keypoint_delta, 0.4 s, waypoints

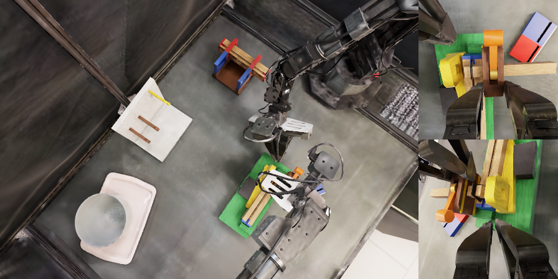R 177 700 79, 6 60 -80, -81 50 31, 0. L 185 682 -7, 10 98 16, 81 1 -59, 24. Camera 766, 0 98 18, 100 0 0

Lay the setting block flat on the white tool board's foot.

R553434506496508496436539545 L456443433498489551533491518
